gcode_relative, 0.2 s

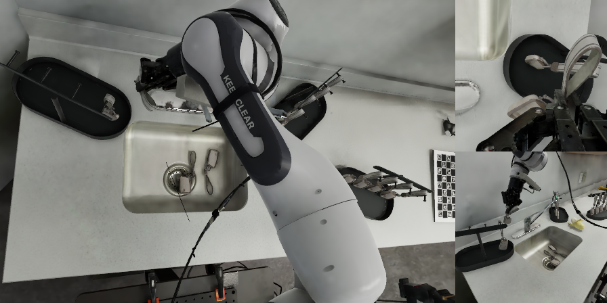R 696 147 361, -13 55 -83, -3 83 55, 9. Camera 441 204 1018, 15 -36 -92, -4 -93 36

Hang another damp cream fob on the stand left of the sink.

G91 G1 X21.3 Y39.9 Z-12.5 A-0.2 B3.1 C-6.9 S0.0
